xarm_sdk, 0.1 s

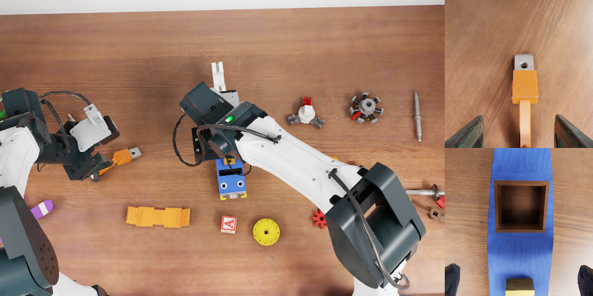R 344 8 95, 33 1 -95, 9 -100 2, 86. L 336 272 80, 25 -44 -86, -86 -51 1, 52. Camera 24 20 904, 36 0 -93, -3 -100 -1
right.set_servo_cartesian([343.8, 7.6, 95.0, 179.0, -19.0, 5.4])
right.set_gripper_position(777)
left.set_servo_cartesian([335.9, 272.0, 80.0, 179.3, -30.2, -58.9])
left.set_gripper_position(470)

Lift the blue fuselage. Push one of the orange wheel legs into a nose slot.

right.set_servo_cartesian([345.9, 6.8, 86.6, 179.0, -19.1, 5.3])
right.set_gripper_position(766)
left.set_servo_cartesian([335.9, 271.9, 80.0, 179.2, -30.2, -58.8])
left.set_gripper_position(463)
